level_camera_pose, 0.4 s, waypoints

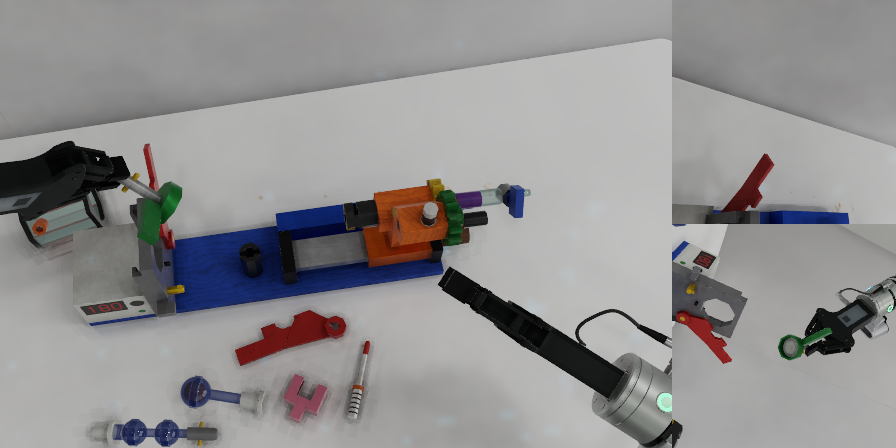R 99 551 226, -84 -18 51, -8 -89 -44, 47. L -187 534 320, 60 61 51, 67 -73 9, 9. Camera 785, 0 89 46, 100 0 0
R525638307416482551492411456047 L453634330560561551567427509009

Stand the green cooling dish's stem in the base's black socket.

R524637306415482550493411455047 L461633322567550555550415516000
